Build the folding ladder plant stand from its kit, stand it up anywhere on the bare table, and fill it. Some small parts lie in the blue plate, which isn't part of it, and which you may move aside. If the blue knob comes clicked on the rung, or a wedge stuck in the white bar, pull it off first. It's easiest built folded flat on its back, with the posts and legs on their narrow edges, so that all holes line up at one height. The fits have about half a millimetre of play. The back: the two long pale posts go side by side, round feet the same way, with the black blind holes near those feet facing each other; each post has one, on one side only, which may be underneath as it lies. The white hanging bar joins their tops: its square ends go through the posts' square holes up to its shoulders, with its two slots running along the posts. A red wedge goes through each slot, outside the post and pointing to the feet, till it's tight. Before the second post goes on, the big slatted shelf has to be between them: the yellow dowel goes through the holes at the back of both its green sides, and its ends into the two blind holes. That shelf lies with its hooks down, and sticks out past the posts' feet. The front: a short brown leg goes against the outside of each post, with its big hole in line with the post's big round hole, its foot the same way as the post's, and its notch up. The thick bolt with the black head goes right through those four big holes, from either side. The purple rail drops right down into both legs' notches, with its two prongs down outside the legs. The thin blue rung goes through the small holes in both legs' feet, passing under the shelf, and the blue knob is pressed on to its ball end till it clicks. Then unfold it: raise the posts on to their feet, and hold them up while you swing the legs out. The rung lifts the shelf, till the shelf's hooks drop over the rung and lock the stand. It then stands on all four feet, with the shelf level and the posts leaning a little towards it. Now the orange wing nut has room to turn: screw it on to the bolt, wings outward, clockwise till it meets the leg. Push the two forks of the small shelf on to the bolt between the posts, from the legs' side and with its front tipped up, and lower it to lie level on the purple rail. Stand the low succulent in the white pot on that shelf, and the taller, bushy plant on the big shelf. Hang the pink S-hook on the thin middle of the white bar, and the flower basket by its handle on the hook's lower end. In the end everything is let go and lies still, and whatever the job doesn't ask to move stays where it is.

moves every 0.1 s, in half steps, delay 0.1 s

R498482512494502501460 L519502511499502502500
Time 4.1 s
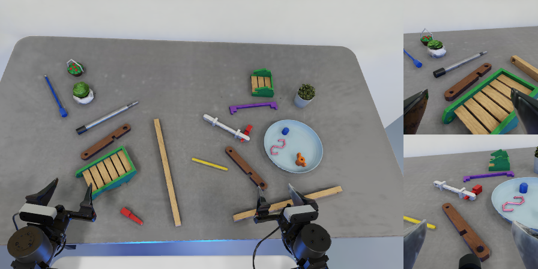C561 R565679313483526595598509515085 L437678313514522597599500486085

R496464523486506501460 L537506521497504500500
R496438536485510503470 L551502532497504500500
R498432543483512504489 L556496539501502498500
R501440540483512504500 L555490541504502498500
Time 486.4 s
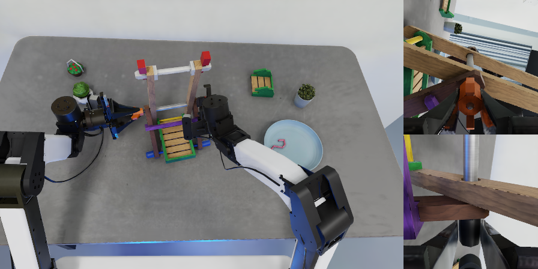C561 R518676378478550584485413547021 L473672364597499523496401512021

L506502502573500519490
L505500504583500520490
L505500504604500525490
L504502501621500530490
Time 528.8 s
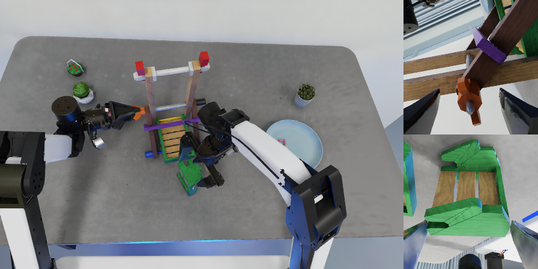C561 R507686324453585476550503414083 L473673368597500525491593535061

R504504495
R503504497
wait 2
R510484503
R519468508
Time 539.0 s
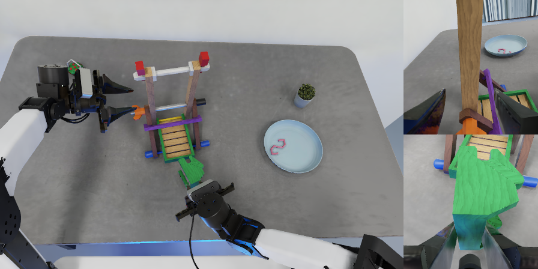C561 R510689316461556573587497549024 L472654361593526527522518404050

L502494501
L500492500
L500494500
L502494501
L502492501
L502492501
L502492501
L502492501
L502492501
L500494500
L500496500
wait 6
L513506503
L526514509
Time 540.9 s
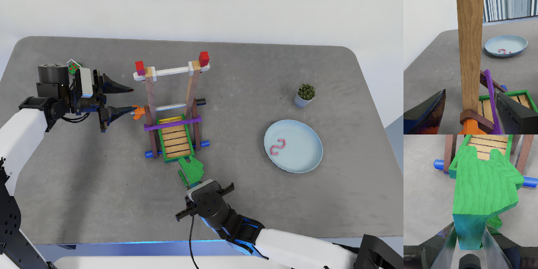C561 R510688316461556573587497549024 L472653362593526527522519404050

L535522511
L529524512
L525520511
L519516508
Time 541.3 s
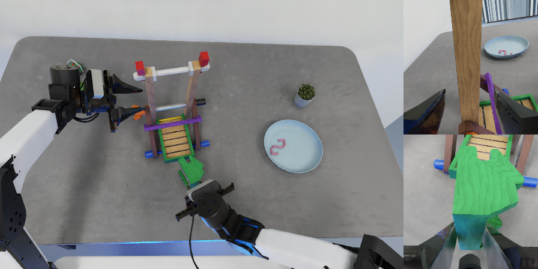C561 R510688316461556573587497549024 L478656363593526526521520404050

L516514508
L515512507
L510510506
L510508506
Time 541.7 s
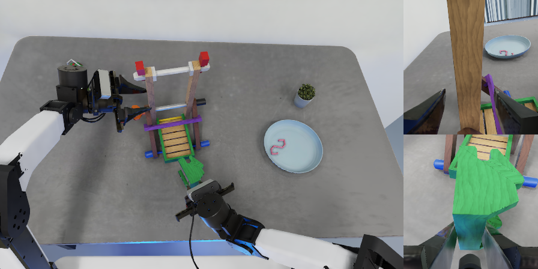C561 R510688316461556573587497549024 L482657364593526526521520404050

L512510507
L512508507
L506506505500498500494
L502504504500498500494
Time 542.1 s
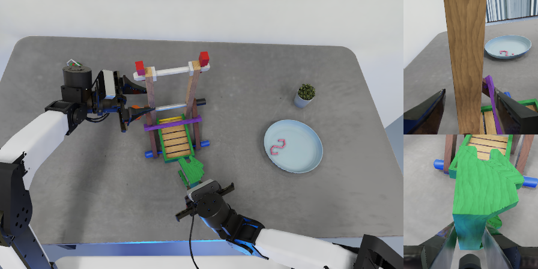C561 R510688316461556573587497549024 L483658365593526526521520404049

L500506503
L500508500
L500508500
L500508500
L500506500
L499506502
L499504502
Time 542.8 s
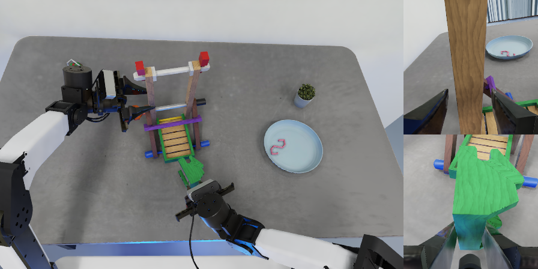C561 R510688316461556573587497549024 L483658365593526527522520404044

L499504502
L500504500
L500504500
L500504500
L500504500
L500504500
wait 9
R503494497495502506490 L500500500500500500460
R507490495493504512490 L499500502500500500460
R511486493485506521490 L500500500500500500469
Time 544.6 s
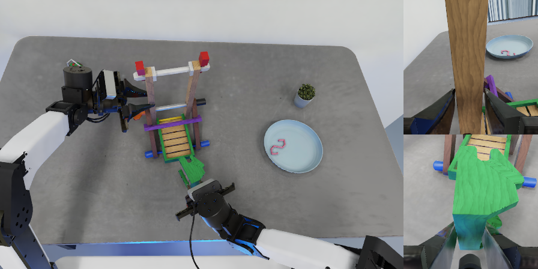C561 R510687316461556573588499548024 L483658365593526527522520404027

R513484490480508527490 L500500500500500500476
R513482490476510532490 L500500500500500500476
R513484490475510533490 L500500500500500500476
R512484492475510536490
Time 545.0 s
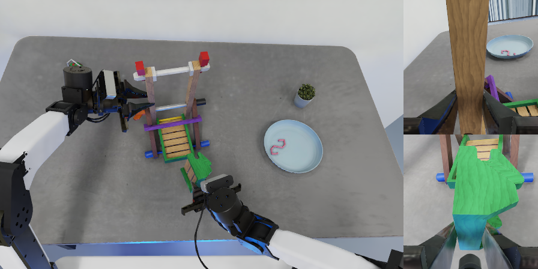C561 R513682316455555570589520541024 L483658365593526527522520404024

R509482492475510536490
R504480495475510536490
R503480500475510536490
R499478504475510536490
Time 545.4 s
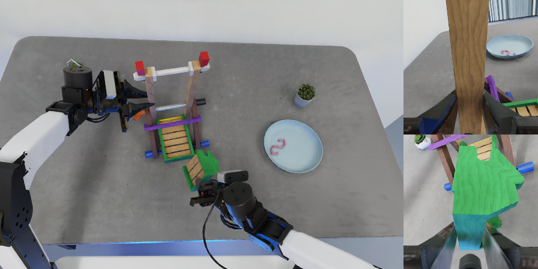C561 R515677317447553566583548527024 L483658365593526527522520404024

R494474508475510536490
R490472512476508538490
R487472515476508538490
R482472521476510538490
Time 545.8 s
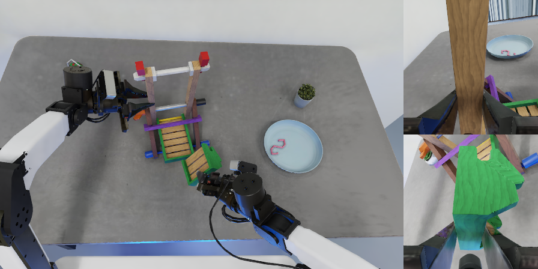C561 R515672320442550564573567514024 L483658365593526527522520404024

R477472525476510538490
R474472531479510537490
R473470532479510537490
R469470537478510539490
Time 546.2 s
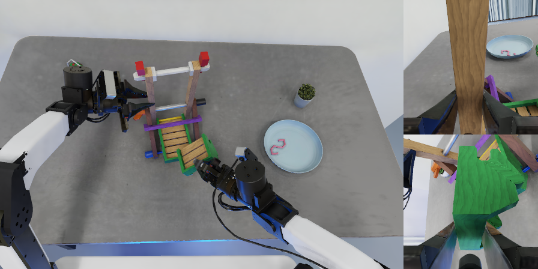C561 R512667326436545563556583499024 L483658365593526527522520404024

R467470540478510539490
R464470543478508539490
R461468546478508539490
R460470548476510538490
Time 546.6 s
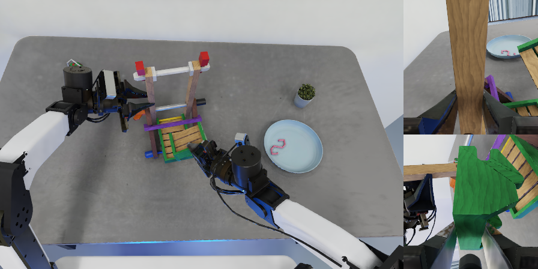C561 R507661334432537563535592483024 L483658365593526527522520404024

R464474543479508535490
R474484528485506524490
R479496525490502515490
R482506524494500510490
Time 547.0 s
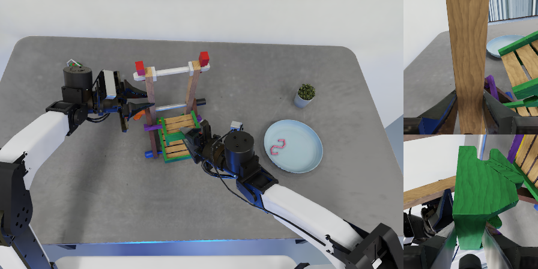C561 R502657342429531564516595472024 L483658365593526527522520404024

R485510524495500509490
R486508520496500507490
R488504511
R491506508
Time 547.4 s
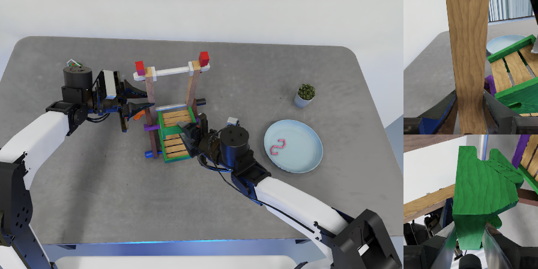C561 R500658347429529564510594469024 L483658365593526527522520404024

R494510508
R492514509
R492514509
R492514509
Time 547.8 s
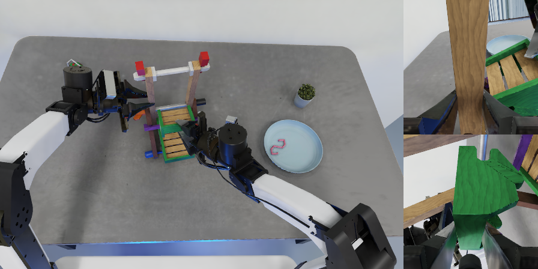C561 R500659349429529564510594468024 L483658365593526527522520404024

R493510505
R494506501
R494504498
R496504499
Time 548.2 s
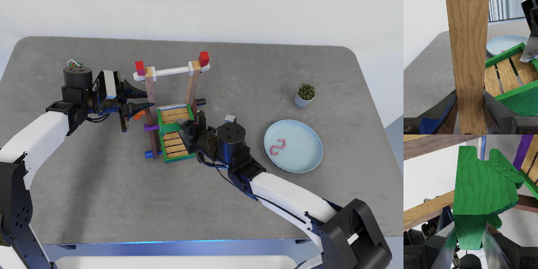C561 R499660350429529564510594468024 L483658365593526527522520404024

R496504499
R494506498
R495506496
R495506496
R495506496
R495506496
R495506496
R497506497
R497504497
hold
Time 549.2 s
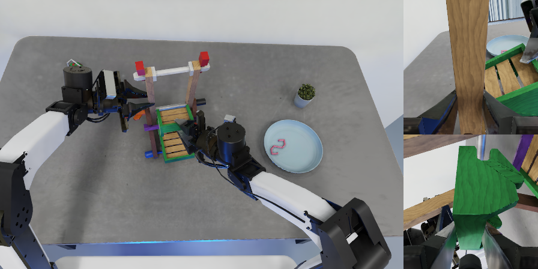C561 R499660350428529564510594468024 L483658365593526527522520404024

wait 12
R499502502501506498490
R499502502503512497490
R499502507501514496490
R501502511500512497490
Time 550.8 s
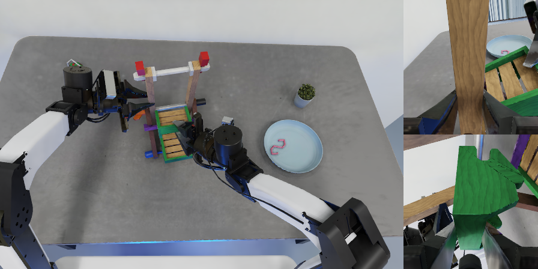C561 R498661349430529565511594469024 L483658365593526527522520404024

R501502514500508500490
R500504513
R499500510
R496496507500502500490
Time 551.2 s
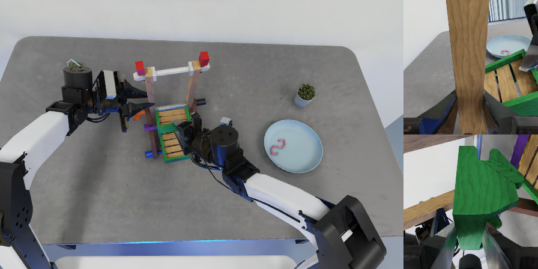C561 R497662351432530567511594469024 L483658365593526527522520404024

R499496507500498503490
R501496508500496503490
R507496511499494504490
R507496514499492504490
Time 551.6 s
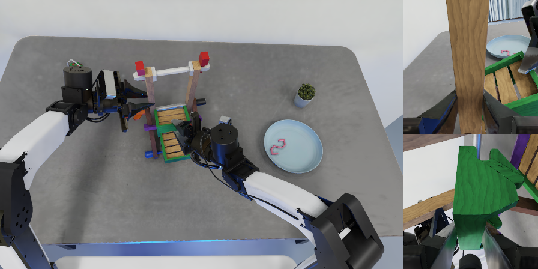C561 R497663351430530565511594468024 L483658365593526527522519404024

R507496516502494504490
R505498519
R506496518503502503490
R507492516
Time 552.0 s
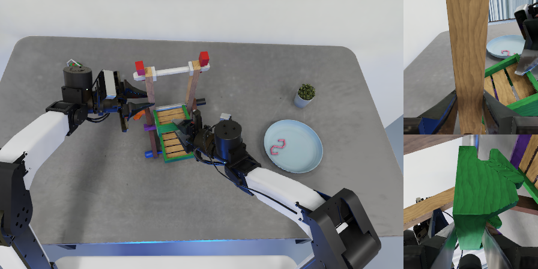C561 R497664352426529560511594468024 L483658365593526527522519404024

R507490514
R507490514503506500490
R507490514503506500490
R507490514503506500490
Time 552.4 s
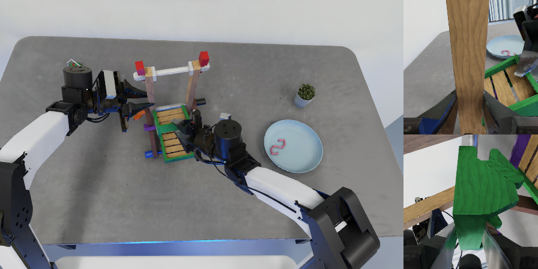C561 R497664352425529560511594468024 L483658365593526527522519404024

R507490514504506501490
R507490514504506501490
R507490514504506501490
R507490514504506501490
R507490514504506501490
R507490514504506501490
R507490514504506501490
R507490514503506500490
R508490512503506500490
R508492512502506501490
